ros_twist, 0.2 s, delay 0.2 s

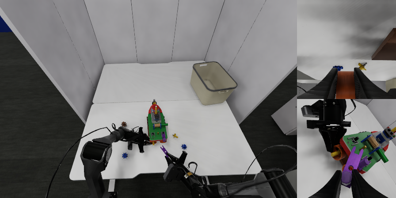R 177 -23 190, 79 46 -39, 60 -51 61, 14. L 308 75 74, 3 -71 -70, 100 5 -1, 22. Camera -45 70 929, 65 0 -76, -3 -100 -3

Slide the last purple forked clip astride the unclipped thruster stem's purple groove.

right_twist: {linear: {x: -0.029, y: 0.082, z: 0.018}, angular: {x: 0.34, y: 0.17, z: 0.22}}
right_gripper: {position: 0.000}
left_twist: {linear: {x: -0.003, y: -0.006, z: -0.001}, angular: {x: 0.00, y: 0.01, z: -0.01}}
left_gripper: {position: 0.000}
